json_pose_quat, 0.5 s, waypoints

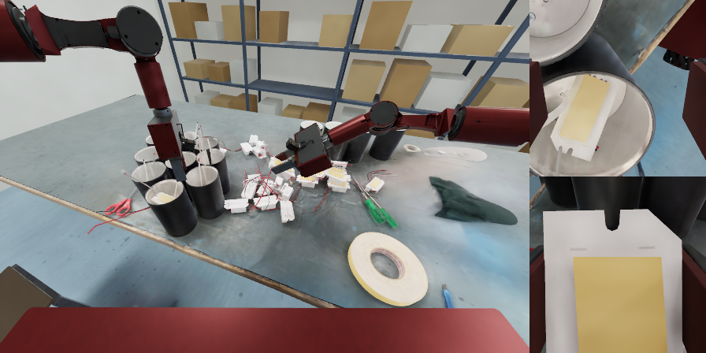R 517 -38 215, 7 82 -57, 100 -7 2, 42. L 467 227 230, -20 -5 -98, -92 -34 20, 53. Base. Head 0 42. Camera 92 1 548, 74 0 -67, 0 -100 1
{"right": {"position": [0.517, -0.038, 0.215], "rotation": [0.309, -0.644, -0.609, -0.346], "gripper": 0.042}, "left": {"position": [0.467, 0.227, 0.230], "rotation": [0.077, 0.817, -0.567, -0.068], "gripper": 0.053}, "base": [0.000, 0.000, 0.000], "head": [0.000, 0.733]}

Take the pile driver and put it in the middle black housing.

{"right": {"position": [0.499, 0.000, 0.250], "rotation": [0.346, -0.642, -0.554, -0.401], "gripper": 0.000}, "left": {"position": [0.482, 0.157, 0.252], "rotation": [0.229, 0.897, -0.374, -0.055]}, "head": [0.000, 0.731]}
